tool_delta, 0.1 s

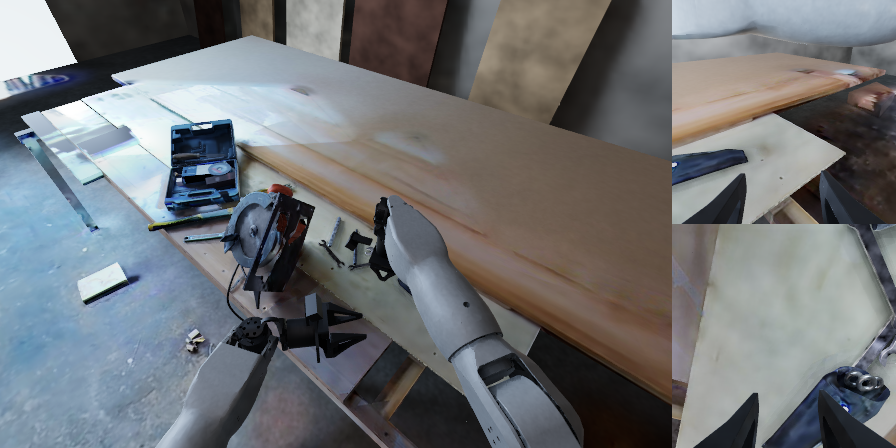R 124 708 539, 1 100 1, 37 -1 93, 37. L 43 623 336, 99 0 11, 11 0 -99, 45. Base. Camera 812, 0 70 71, 100 1 0

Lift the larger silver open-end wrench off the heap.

R500500500500500500501 L500500500500500500501 B509498500
